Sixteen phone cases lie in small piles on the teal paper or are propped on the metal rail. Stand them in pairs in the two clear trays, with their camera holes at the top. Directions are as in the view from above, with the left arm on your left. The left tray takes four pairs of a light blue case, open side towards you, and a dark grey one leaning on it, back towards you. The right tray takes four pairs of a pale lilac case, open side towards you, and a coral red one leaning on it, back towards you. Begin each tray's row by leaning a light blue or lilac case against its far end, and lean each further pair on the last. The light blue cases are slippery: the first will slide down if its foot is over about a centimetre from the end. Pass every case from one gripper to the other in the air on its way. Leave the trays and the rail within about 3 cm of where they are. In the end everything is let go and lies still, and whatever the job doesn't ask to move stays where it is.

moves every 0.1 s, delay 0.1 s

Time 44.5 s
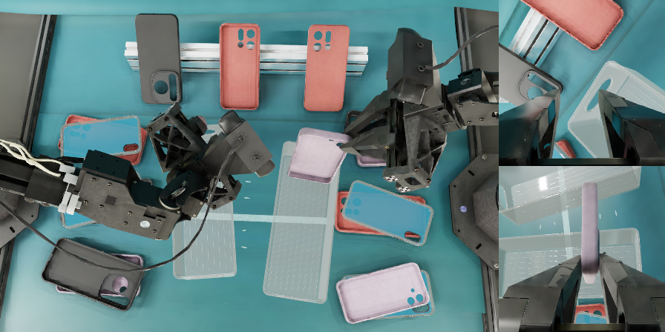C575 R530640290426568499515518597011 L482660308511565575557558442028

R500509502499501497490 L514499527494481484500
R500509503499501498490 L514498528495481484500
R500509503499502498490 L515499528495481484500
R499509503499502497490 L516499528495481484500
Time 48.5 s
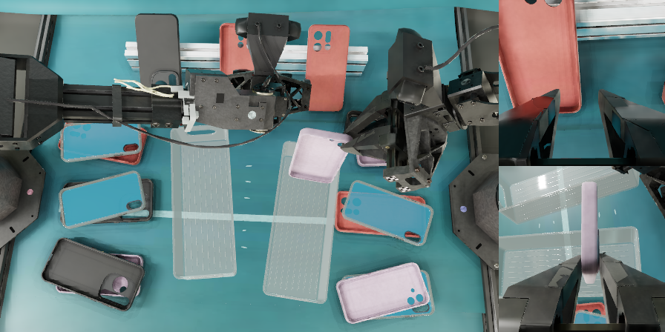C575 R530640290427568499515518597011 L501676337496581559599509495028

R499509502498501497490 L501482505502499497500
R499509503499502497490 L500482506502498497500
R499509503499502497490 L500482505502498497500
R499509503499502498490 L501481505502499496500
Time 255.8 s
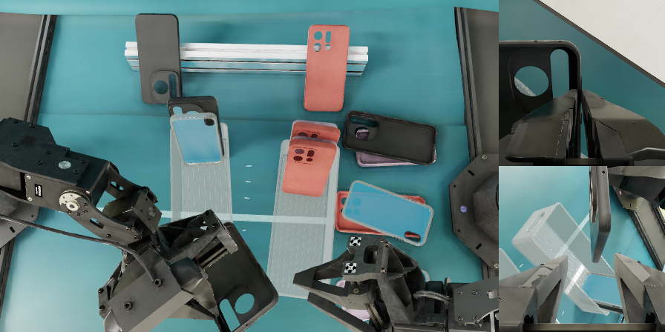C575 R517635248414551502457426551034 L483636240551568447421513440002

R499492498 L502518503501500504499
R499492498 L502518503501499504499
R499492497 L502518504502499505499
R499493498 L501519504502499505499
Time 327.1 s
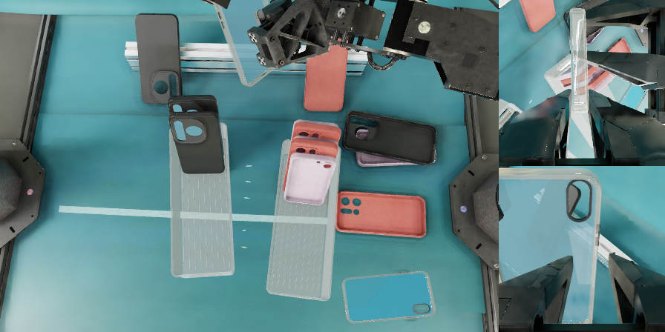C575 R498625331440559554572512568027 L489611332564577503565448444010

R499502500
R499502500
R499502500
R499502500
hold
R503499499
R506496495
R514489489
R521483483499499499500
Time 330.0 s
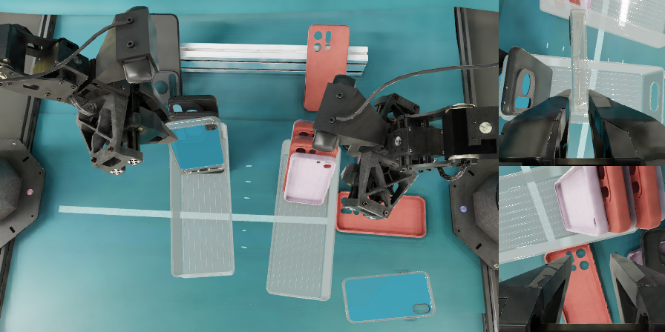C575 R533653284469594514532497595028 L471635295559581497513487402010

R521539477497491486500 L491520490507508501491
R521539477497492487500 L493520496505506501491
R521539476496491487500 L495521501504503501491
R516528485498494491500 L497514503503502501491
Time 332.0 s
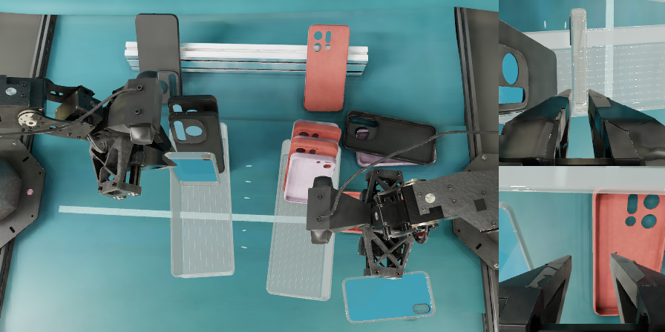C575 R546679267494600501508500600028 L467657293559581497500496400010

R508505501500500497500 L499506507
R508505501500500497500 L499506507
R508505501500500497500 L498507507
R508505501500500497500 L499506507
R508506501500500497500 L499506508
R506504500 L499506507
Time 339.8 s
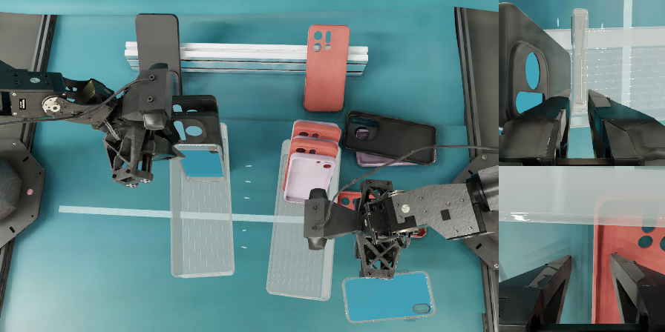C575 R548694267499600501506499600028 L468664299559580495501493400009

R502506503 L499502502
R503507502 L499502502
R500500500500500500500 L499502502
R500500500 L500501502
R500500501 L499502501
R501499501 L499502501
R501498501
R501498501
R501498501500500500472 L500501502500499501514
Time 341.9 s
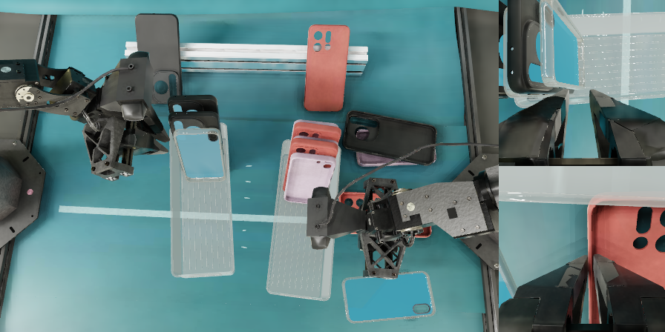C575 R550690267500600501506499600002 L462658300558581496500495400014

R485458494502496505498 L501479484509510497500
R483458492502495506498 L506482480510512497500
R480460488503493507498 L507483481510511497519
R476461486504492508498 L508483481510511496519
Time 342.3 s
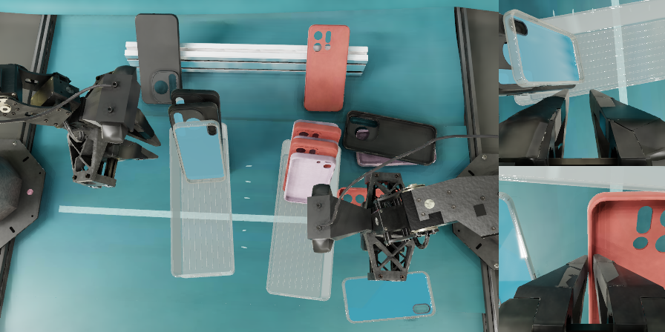C575 R547677266496600503502497600002 L460653295558581498488506401018

R473462485504490510498 L509483481510511496511
R479472489503493508498 L508485486507508496500
R479473488503493508498 L508485486507508496500
R475469486503491510498 L508485484508509497500
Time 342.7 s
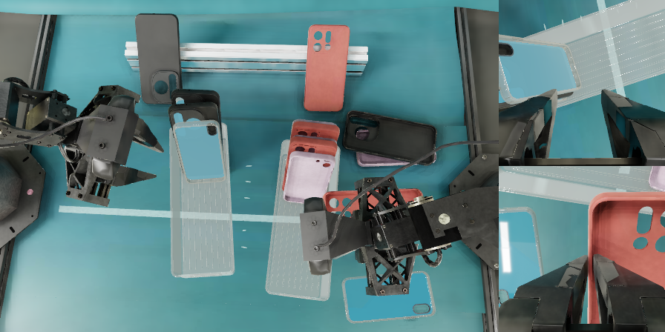C575 R541667262487599506493493599002 L461651290559580499477517404033

R471465483504489511498 L509482481509511496500
R479474488503492508498 L507485485506508497500
R478476486503492509498 L507485485507508497500
R473474485504490510498 L507485483509510497500
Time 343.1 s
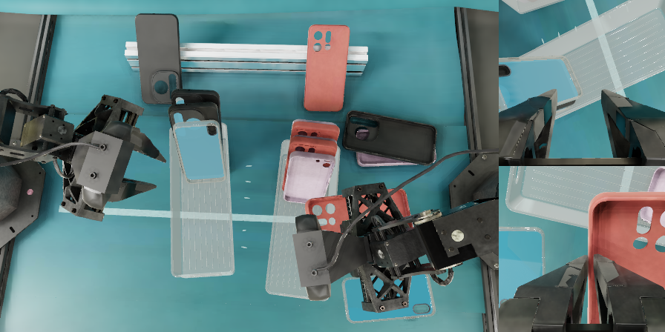C575 R534659259477597508485488598002 L462649286561579500467526409033

R471472482505488511498 L508485479509512496500
R468474481505488512498 L508483477510513496500
R465474479505487513498 L509483477511513497500
R469478481504489511498 L508485479510512497500
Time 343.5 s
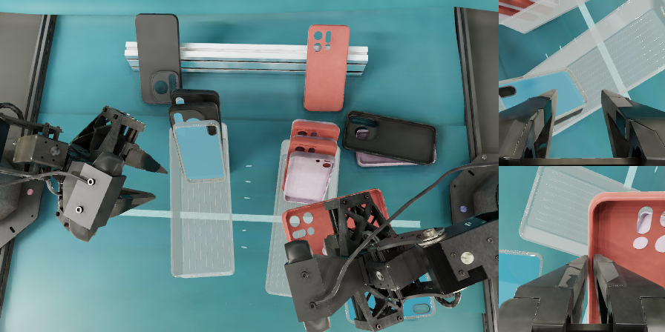C575 R526652255464593510474480594002 L463645280563578501456537418033

R468481480505488512498 L509485478510512497500
R464482478506486513498 L509484477512514497500
R470485481504489511498 L508486480510511497500
R469487480504488512498 L508486478510512497500
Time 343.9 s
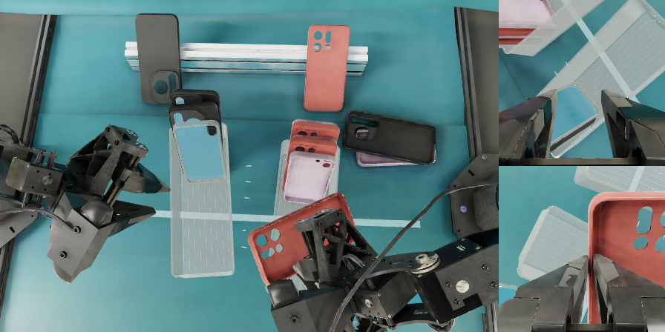C575 R517648250452587510464470588002 L465642274565576502445548432033

R465489478505486514498 L509484476512514497500
R471490480504489511498 L507486479509511497500
R471493479504489511498 L507486478510512497500
R467497478505487513498 L509484475512514497500
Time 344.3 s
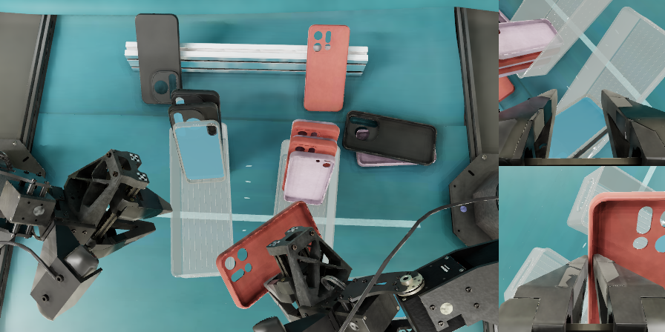C575 R507647246441580507457461581002 L466639268567574502438557447033

R470499480504488512498 L510482471514516497500
R476498482503491510498 L509480468515517496500
R486497487502494506498 L509480469514517496500
R492494491500497504498 L508482472513515496500
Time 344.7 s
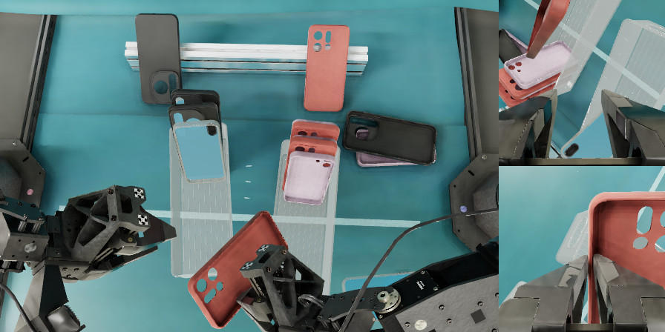C575 R499650242432573504452452574002 L468635261569572502431566471033

R494493493499498503498 L506485478509511497500
R495494495 L505487482507509498500
R496494495 L505488483506508498500
R496494496 L505489485505507498500
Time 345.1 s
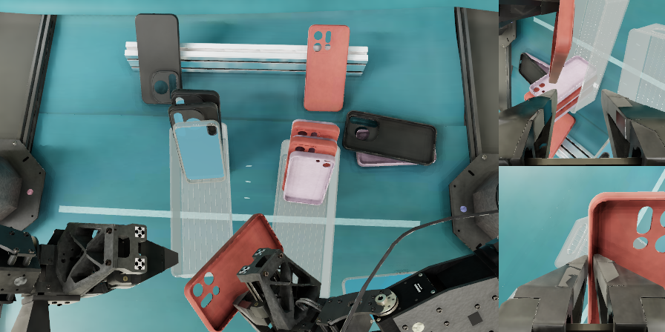C575 R498650242431572503452451573002 L469632255570571501429570490033

R496494495 L504490486504506498500
R496494496 L504490487504505497500
R496493496 L503491490502503498500
R496495496 L503492489502504498500
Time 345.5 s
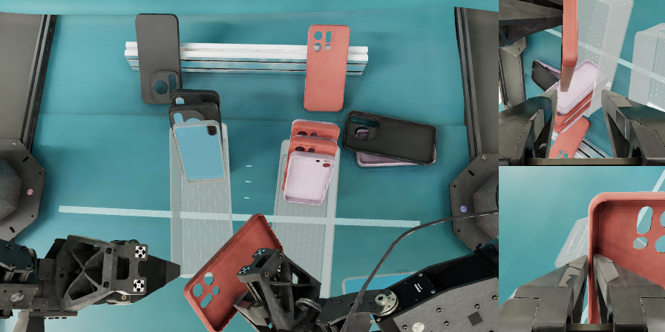C575 R498650242431572503452451573002 L470631252571570501430571499033

R497494495 L504491489502505498500
R496494496 L503491488502504498500
R496494495 L502493490501503498500
R496495496 L502493492
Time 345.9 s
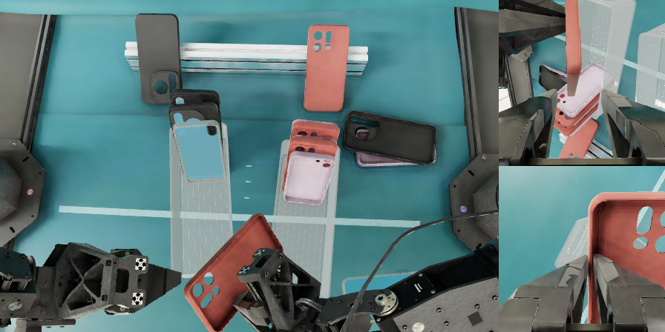C575 R498650241431572503452451573002 L471630251572570500430571504033

R496495496 L502494494
R496494496 L502494494
R496494496 L502494494
R496494496 L502494494
R497495495 L502493494
R496494495 L502494495
R496494496 L502494495
R496494496 L501494494
R496494496 L502493494
R497495495 L502494494
R496494496 L502493495
R496495496 L502494495
R497495496 L502493495
R498495496 L502495494
R497495496 L502494495
R497495497 L502493494
R497495496 L502493494
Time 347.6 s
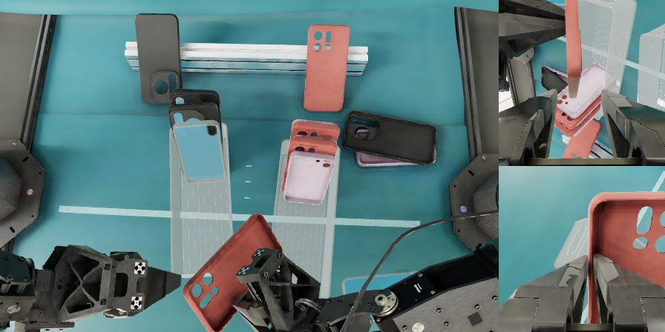C575 R498649241431572503452451573002 L471630250572570500430572505033

R498496497 L502493494
R498496497 L502493494
R498497497 L502494495
R498497497 L501495496
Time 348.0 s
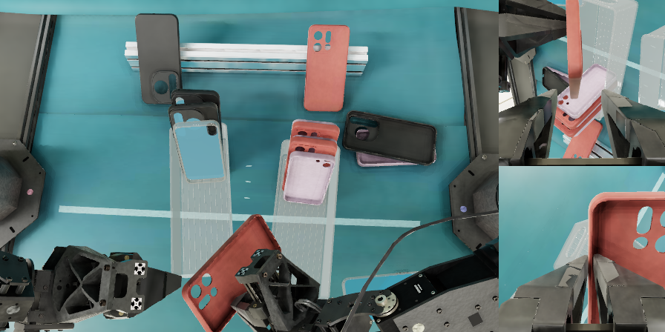C575 R498649241430572503452451573002 L471629250572569500431572505033

R498498497 L501497496
R499497497 L501496496
R498498497 L504499495499500498500
R498498497 L508502495499501497500
R499498498 L511506496498501496500
R498497498 L512509497498500496500
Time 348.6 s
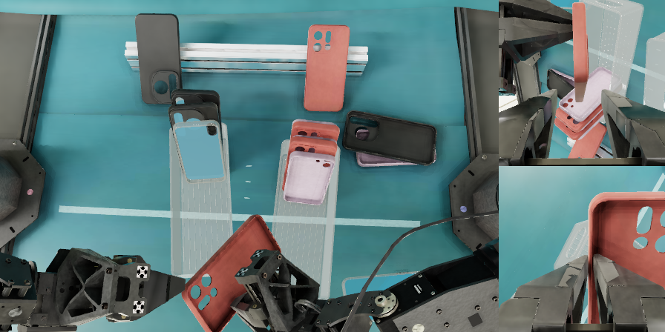C575 R498649241430572503452451573002 L472629249574567498433574506033

R499497497 L511510500499500497500
R499497497 L509509502
R499498497 L508509502
R499497497 L507508502
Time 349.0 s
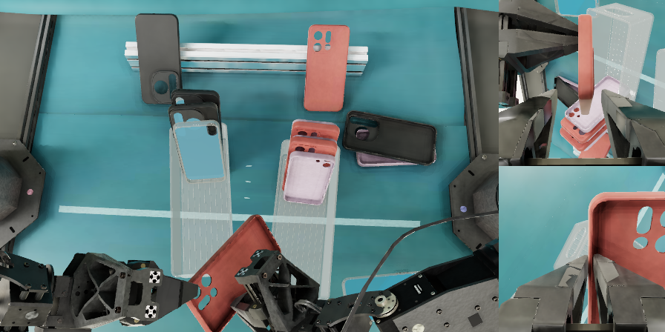C575 R498649241430572503452451573002 L476632248576565497435576506033

R498497498 L507507502
R498497498 L506508502
R499497498 L506507502
R498497498 L504506501
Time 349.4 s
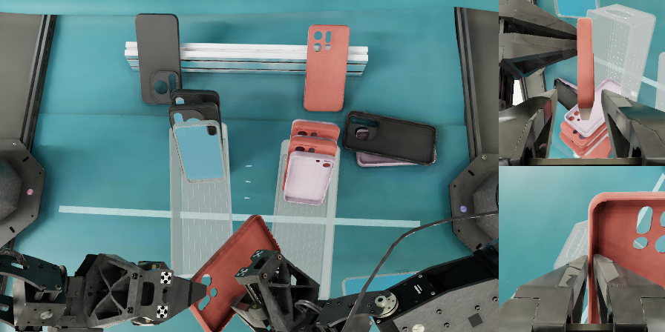C575 R498649241430572503452451573002 L478634248576565497435576506033

R499498498 L503504502
R499498498 L501503502499498500467
R498497498 L501502502499498500467
R499498498 L501502502499499500481
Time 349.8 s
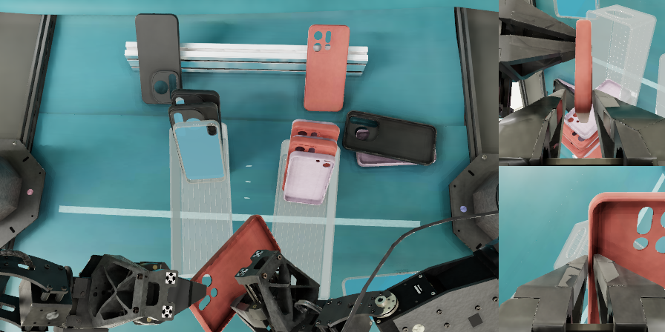C575 R498649241430571503452451573002 L479635248576565497435576506015

R499498498 L501501502500499500489
R498497498 L501501501500499500489
R498497498 L501500502500499500489
R499498498 L501500502
R498497498 L501500502
R499498498 L501500502
R498497498 L501501502
R498497498 L501501502
R498497498
R498497499 L501501502
R498497498 L501501502
R498497498
R498496498 L501500502
R498497499 L501500502
R499498498
R499497499
R498497498
R498497499
R498496498
R499497498
R499497498500500501528
R498497499500500501528
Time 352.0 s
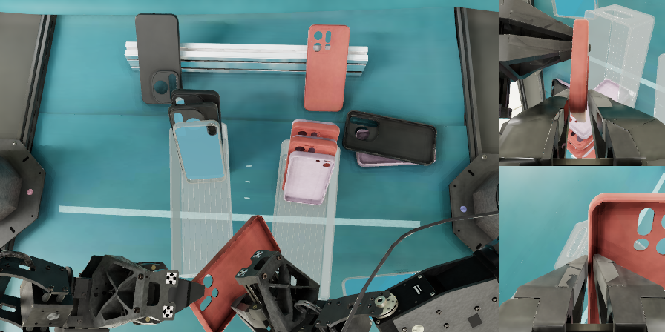C575 R498649241430572503452451573006 L479635248576565497435576505011

R499498499500500501519
L499499498
L499499497
L499499497
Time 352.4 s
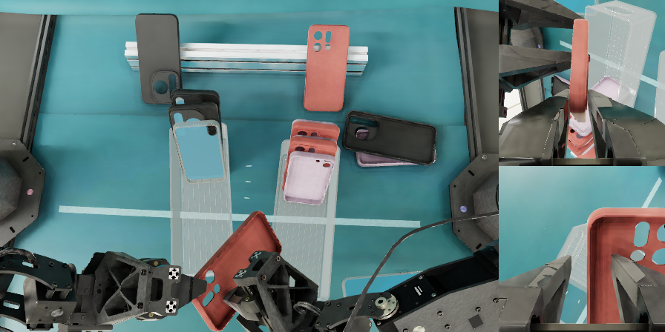C575 R497648241429571503452450572029 L479635249576565498435576505011

R502501499 L499499497
R501502500 L499499497
L499499497
R505498500 L499499497
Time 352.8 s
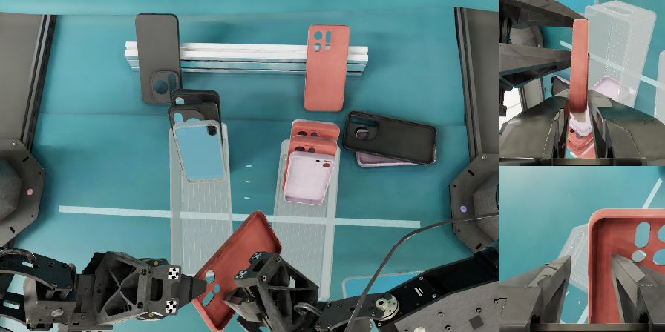C575 R497648240429571503453450572029 L479635249576565498435576505011

R508494501 L499499497
R518485501 L499499497
R527477503499501499500 L499499497
R535477510498503498500 L500500499498499500490
R538483515498504496500 L502500500496498500490
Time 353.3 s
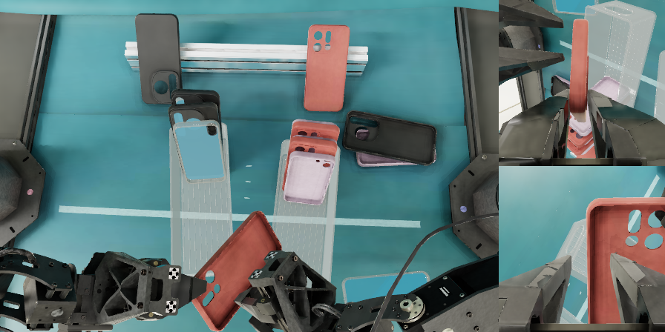C575 R503642240429571503453451573029 L479635249576565498435576504011

R533490515499504496500 L503499502496498500490
R533495519499505495500 L506500505493496501490
R535499522498506494500 L508500508491493502490
R538499526497508493500 L510500509489492502490
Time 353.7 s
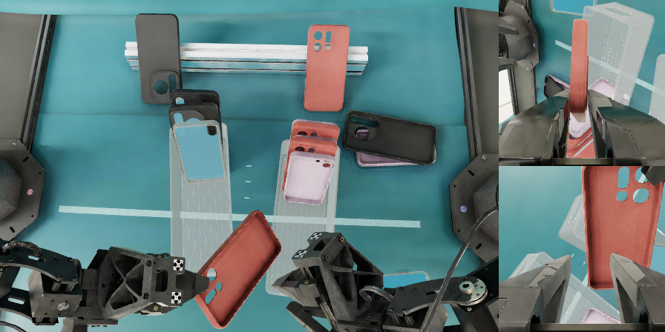C575 R514637245432573504455454577029 L480636250575566498434575497011

R526500518498506495500 L507498505492495500490
R525503521498506494500 L508498506492494500490
R528506526498507493500 L509498506490493500490
R533504530497509493500 L511497509488491501490
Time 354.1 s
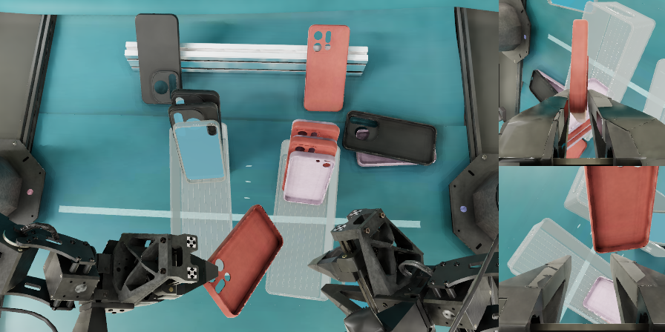C575 R524635250437577506458460581029 L483637253574568498433572484011

R523506523499507494500 L508498507492494501490
R523507523499507494500 L508497506491494500490
R527510527498508492500 L509498506490493500490
R532510533497510491500 L511497509488491501490
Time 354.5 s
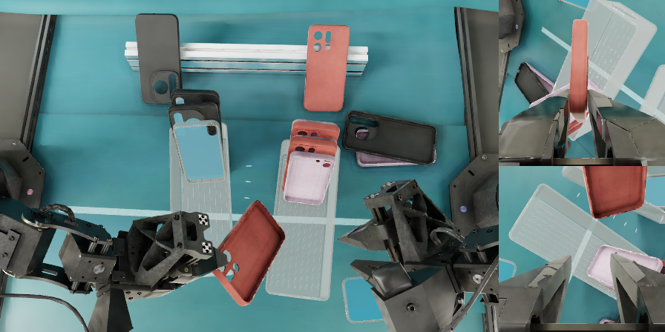C575 R533634257442581508462464585029 L485637256573569497434569470011

R522508524499507493500 L508497507492494500490
R521510523499506493500 L508496506491494500490
R524513526498507492500 L509496506489493500490
R529515534497510490500 L512497509488491501490
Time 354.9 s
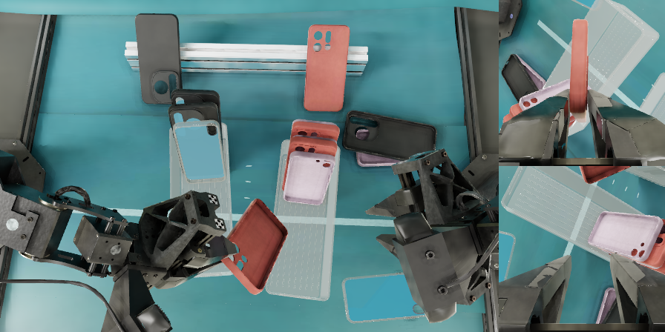C575 R541634265448585509468470590029 L488637258571570496436563456011

R520514524498507492500 L508496506492494500490
R519515524498507492500 L508497506491495500490
R521519527497508490500 L509497506490493500490
R524521535497510489500 L512497510488491500490
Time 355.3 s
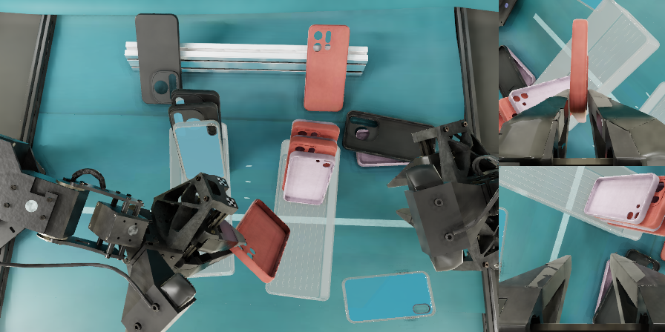C575 R548636273454588510474476593029 L491638261570571495439556444011

R517517524498507492500 L509496506492494500490
R515519523497507492500 L508496506492495500490
R516523526496508490500 L509496507490493500490
R519527535495511489500 L511497509488491501490
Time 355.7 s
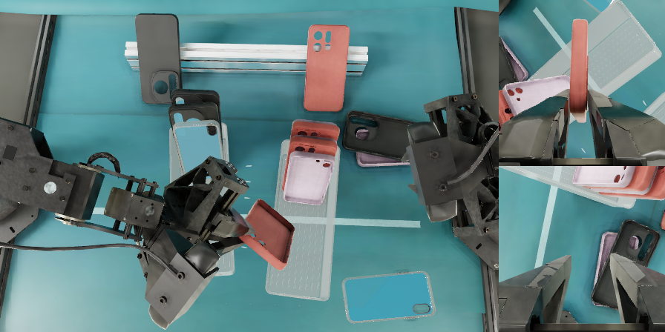C575 R553639282462592511481481596029 L494638264570572494444549433011

R514521524497508491500 L508496507491494500490
R511523522496508491500 L508497507492494500490
R510527524495507490500 L509496507490493500490
R512531533495510489500 L511495509488492500490
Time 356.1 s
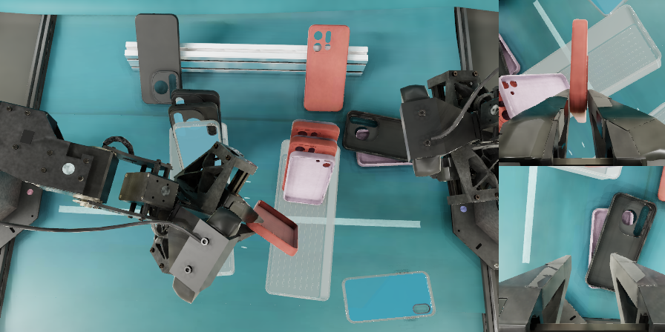C575 R556644290469595511490485598029 L497638267569572492450539423011

R509524523496508492500 L508495506492494499490
R506525520496507492500 L508496507492494500490
R505530522495507491500 L510495506490493500490
R506535530494509490500 L512495510488491500490
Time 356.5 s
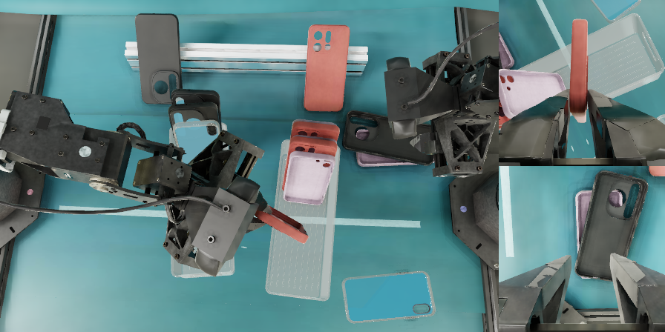C575 R558650299478597510498489599029 L500638269568573490457529415011

R506526521495507492500 L508495507492494500490
R504527519495507492500 L508495507492494499490
R501531520495507492500 L509495506490493500490
R500535526494508491500 L511496510489492500490
